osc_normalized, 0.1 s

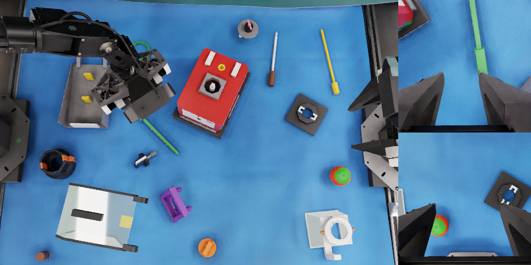R -10 -266 224, 0 49 -87, 100 0 0, 59. L 79 116 82, -16 -15 -97, -60 80 -3, 30. Camera -153 3 790, 22 -1 -97, 1 -100 1

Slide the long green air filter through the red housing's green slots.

[0.000, 0.000, 0.000, 0.000, 0.000, 0.000, -0.75, -0.005, 0.019, -0.007, 0.006, 0.007, 0.034, 0.12]
